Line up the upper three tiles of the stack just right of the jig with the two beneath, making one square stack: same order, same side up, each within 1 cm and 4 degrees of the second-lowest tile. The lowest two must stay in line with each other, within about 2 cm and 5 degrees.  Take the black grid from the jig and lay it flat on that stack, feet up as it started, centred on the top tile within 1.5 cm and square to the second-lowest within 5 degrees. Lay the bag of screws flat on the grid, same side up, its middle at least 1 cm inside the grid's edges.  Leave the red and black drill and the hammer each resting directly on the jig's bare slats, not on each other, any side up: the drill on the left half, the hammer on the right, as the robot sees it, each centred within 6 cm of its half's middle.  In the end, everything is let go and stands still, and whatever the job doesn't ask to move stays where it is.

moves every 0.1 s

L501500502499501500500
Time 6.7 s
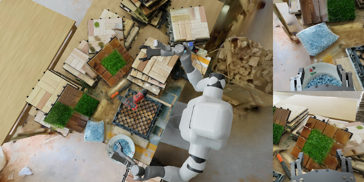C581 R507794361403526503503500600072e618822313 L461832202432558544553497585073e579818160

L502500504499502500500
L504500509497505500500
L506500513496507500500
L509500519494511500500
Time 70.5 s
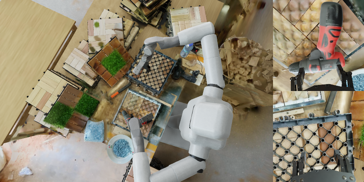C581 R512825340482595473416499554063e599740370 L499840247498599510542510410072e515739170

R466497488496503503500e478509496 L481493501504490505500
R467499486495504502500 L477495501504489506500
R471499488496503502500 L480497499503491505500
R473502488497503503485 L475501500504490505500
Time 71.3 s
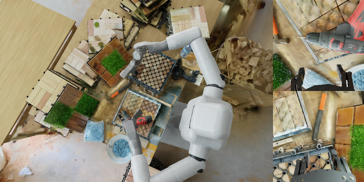C581 R491827330473591468422499562049e585745366 L478837249477596518561529426072e515741167

R485510485498503501500 L473511500503491504500e497518501
R485511486498503501500 L474512499503491504500e497519502
R482512486499505501500 L471513500504489505500
R485511486499504500500 L473512499503490504500
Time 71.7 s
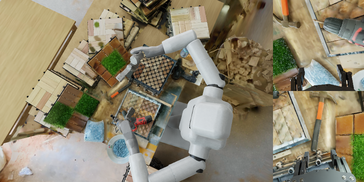C581 R484832323470589467426499567049e578749363 L463840250465591520568540439072e514748169

R485510485499503501500e488515493 L474512500503491504500
R483511485499504501500e488518493 L470512500504490505500
R486511485498504501500 L475512499503491504500
R485511486498504501500 L474512500503490504500
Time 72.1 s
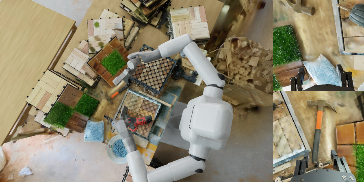C581 R477836317466588467429499571049e574755360 L450842251455587520572549451072e513753172

R483512486499505501500 L470512501504489505500
R485510486499504501500 L474512500503491504500
R485511485499503501500 L474513500503491504500e499523511
R483512485499504501500 L470513501504489505500e499526514
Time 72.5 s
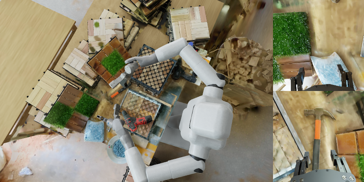C581 R470840311463587468434499575049e568759355 L437844252444581518573558465072e512760177

R486511485498504501500 L475514500504490504500
R486510487498504501500 L476513500503491504500
R485510488499504501500 L476512500503491504500
R487508488499503501500 L479512500503492503500
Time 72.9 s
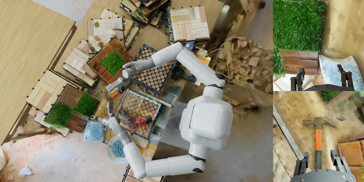C581 R465845305460586469438499578049e564764351 L425847253436575515572566478072e512767183

R491505492 L487511499502495502500
R492504494499502500500 L490509499501496501500
R492504495e497509494 L491509500501496501500
R494504495500502501500e498509495 L492508501501497501500
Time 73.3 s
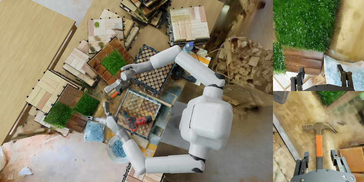C581 R461847302458586469440500580049e562766347 L420848253432573513571569485072e512770188

R496503496 L494509500501497500500
R497502496 L495507500501497500500
R496502497499501500500 L497507500
R496502498 L497507500500499501500
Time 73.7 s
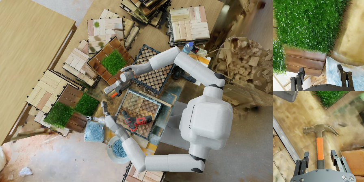C581 R460848301458585469441500581049e561768346 L416849253431571512570570488072e512772191

R496502498 L497507499500498501500
R496501497500501501500 L498507500
R498501498 L499506500
L502506500
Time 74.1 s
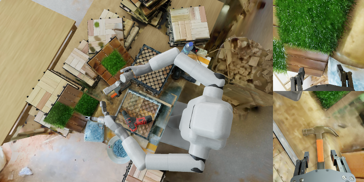C581 R459848300457585470442500581049e560769345 L415849253430570511570571490072e513773193

L503506499
L503506499
L503506499
L503506499
L503505499
L503504500
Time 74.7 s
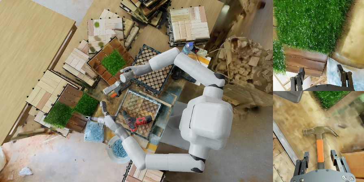C581 R459848300457585470442500581049e560769345 L415850253430571511570571489072e513773193

L502503500
L502502500
L501502500
L501502500
L501502500
L502502500
L502502500
L501502499
L501502499
L501502499
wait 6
R499503500 L500502500
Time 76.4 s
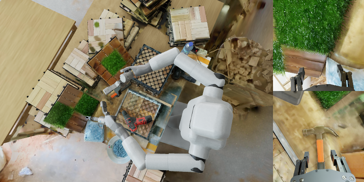C581 R459848300457585469442500581049e560769345 L415851253431571510570570489072e513774193

R498505499 L500505500
R497514498 L500511501
R496521498 L500516502
R496527498 L500519501
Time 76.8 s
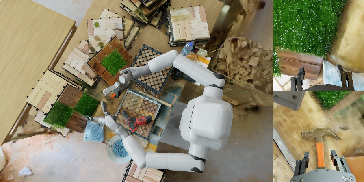C581 R457853299456584469442500581049e559771342 L415854253431571511570570489072e513776195

R495528498 L500520500
R496528497500501499500 L500516497
R497527498 L500512495
R498524499 L499505492
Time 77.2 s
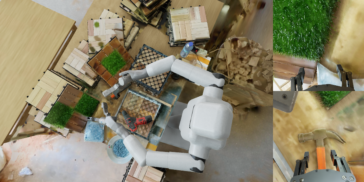C581 R455864297456584469443500582049e556776335 L415861252431571511570570489072e515779196

R499521500 L500502491
R500514501 L499500488
R501510501 L498500486
R500505501 L498500484
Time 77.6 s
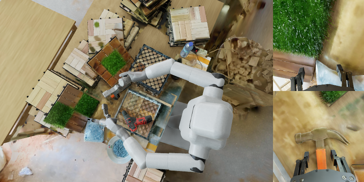C581 R454869297456584469443500582049e555778331 L416861249431571512570570489072e515779193

R501503500 L498501483
R501502501501500500460 L497501483
R501502501501500500460 L497501485
R501501501500500499464 L498501487
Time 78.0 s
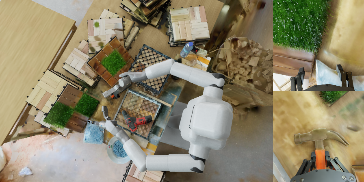C581 R454869297456584470443500582020e555779331 L416861246431571512570570489072e514778190

R501501501500500499480 L498500487
R501501501501500500480 L498500486
R501501501501500500480 L498501487
L497501490
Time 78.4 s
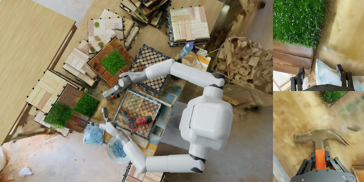C581 R454869297456585470443500582020e555779331 L416861243431571512570570489072e514778187

L498500491
L498500492
L498500492
L498500493
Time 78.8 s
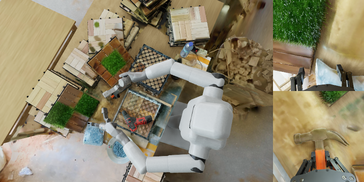C581 R454869297456585470443500582020e555779331 L416861243431571512570570489072e514778187

L498500493
L497500494
L497500494
L498500494
L499500496
L499500496
L498501496
L498500496
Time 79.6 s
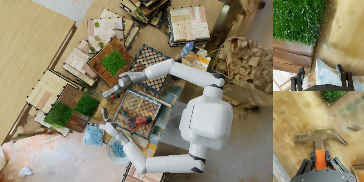C581 R454869297456585470443500582020e555779331 L415861242431571511570570489072e514778187

L499500497
L499500498
L499500498
R499500500 L499498498
R498500499 L500495499
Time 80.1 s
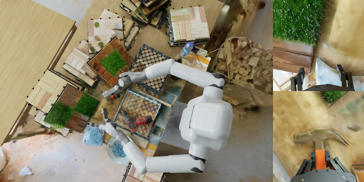C581 R454869297456585470443500582020e555779331 L415861241431571511570570489072e514778187

R494499496 L500486500
R491498493 L499478502
R490493492 L497470499501501502500
R490487492 L499467496501502501500
